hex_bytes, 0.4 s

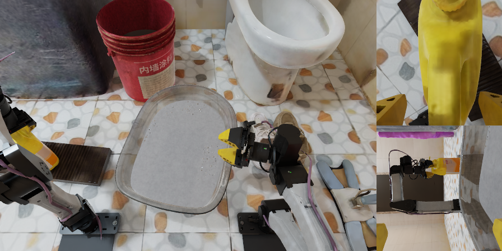R 99 598 333, -97 8 25, 9 100 3, 94. L -554 608 375, -27 96 0, 59 17 79, 67. Camera 856, 0 83 56, 100 1 0

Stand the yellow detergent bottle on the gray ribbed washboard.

80080080080080080000069574C56476EA48762336
